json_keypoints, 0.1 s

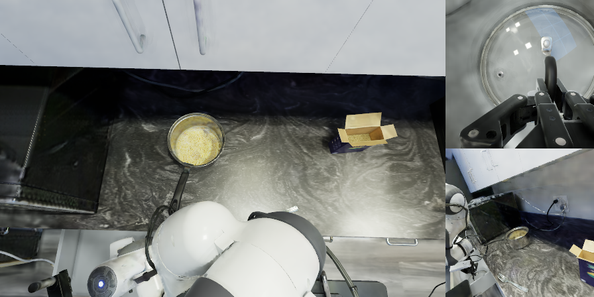R 225 452 -113, 0 0 -100, -88 48 0, 14. Camera 338 194 842, 30 0 -95, 0 -100 0
{"arm": {"points": [225.0, 451.9, 6.9, 239.6, 444.2, -113.2, 210.1, 460.5, -113.1]}}

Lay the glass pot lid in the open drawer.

{"arm": {"points": [224.9, 449.6, 6.6, 250.0, 436.2, -113.5, 199.6, 464.1, -113.3]}}
